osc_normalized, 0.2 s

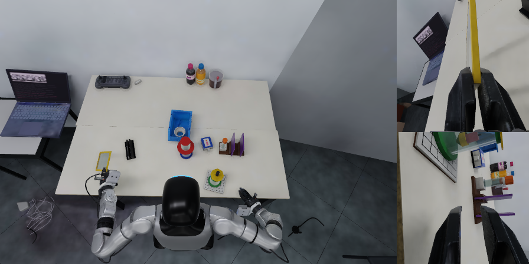R 152 -269 61, 80 52 -28, 37 -7 93, 19. L 239 391 108, 90 35 -24, 9 -71 -70, 5. Camera -102 -35 1129, 48 -2 -88, 0 -100 2

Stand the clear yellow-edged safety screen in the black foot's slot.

[0.000, 0.000, 0.000, 0.000, 0.000, 0.000, 0.52, 0.145, -0.042, 0.052, -0.224, -0.011, 0.057, 1.00]
